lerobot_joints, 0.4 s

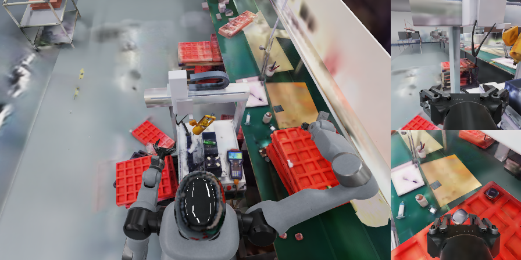R joints -97 -42 24 84 146 -21 11, 580 -606 308, 57 -23 -79, -38 -92 0, 44. L joints 85 -78 -34 -117 -11 25 5, 541 215 180, 95 -16 -26, -16 -99 0, 102. Camera -153 1 1407, 53 3 -85, 4 -100 -1
{"right_j1.pos": -96.9, "right_j2.pos": -41.7, "right_j3.pos": 24.2, "right_j4.pos": 84.5, "right_j5.pos": 145.6, "right_j6.pos": -20.9, "right_j7.pos": 10.5, "right_grip.pos": 43, "left_j1.pos": 85.2, "left_j2.pos": -77.7, "left_j3.pos": -34.0, "left_j4.pos": -116.5, "left_j5.pos": -11.0, "left_j6.pos": 25.4, "left_j7.pos": 5.2, "left_grip.pos": 100}

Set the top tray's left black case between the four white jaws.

{"right_j1.pos": -85.2, "right_j2.pos": -42.2, "right_j3.pos": 25.2, "right_j4.pos": 104.8, "right_j5.pos": 145.5, "right_j6.pos": -16.6, "right_j7.pos": 20.3, "right_grip.pos": 23, "left_j1.pos": 85.2, "left_j2.pos": -77.7, "left_j3.pos": -34.0, "left_j4.pos": -116.5, "left_j5.pos": -11.0, "left_j6.pos": 25.4, "left_j7.pos": 5.2, "left_grip.pos": 100}
